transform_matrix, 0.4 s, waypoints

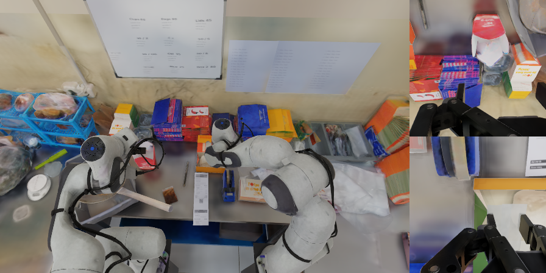R 484 -23 114, 5 0 -100, 2 100 0, 34. L 352 364 398, 51 3 -86, -1 100 3, 88. Camera -141 23 1230, 57 3 -82, 4 -100 -1
right matrix: -0.998 0.024 0.049 0.484 0.024 1.000 -0.004 -0.023 -0.049 -0.003 -0.999 0.114; gripper: 0.034
left matrix: -0.862 -0.008 0.507 0.352 0.006 1.000 0.027 0.364 -0.508 0.026 -0.861 0.398; gripper: 0.088

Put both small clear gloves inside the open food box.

right matrix: -0.998 0.026 0.048 0.482 0.026 1.000 -0.004 -0.022 -0.048 -0.003 -0.999 0.059; gripper: 0.000
